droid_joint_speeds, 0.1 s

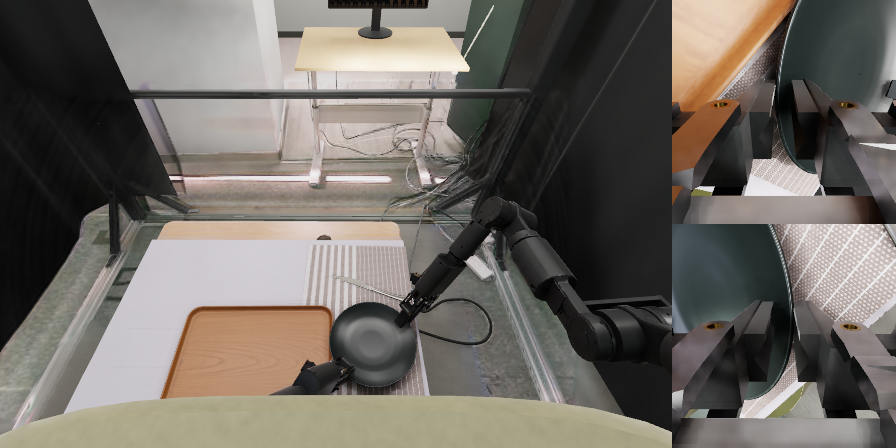R joints -50 86 85 -42 33 99 -31, 485 -168 33, -29 45 -85, 44 -72 -53, 13. L joints -66 -106 156 -102 38 69 -105, 357 -17 33, 45 -41 -80, 59 -53 61, 10. Torso joints 53. Base. Camera 120 0 787, 67 0 -74, 0 -100 0

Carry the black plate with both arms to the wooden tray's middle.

[-0.01, -0.01, -0.02, -0.28, 0.05, 0.23, 0.20, 0.92, -0.03, -0.02, 0.10, -0.24, -0.05, 0.28, 0.12, 0.95, 0.000, 0.000, 0.000, 0.00]
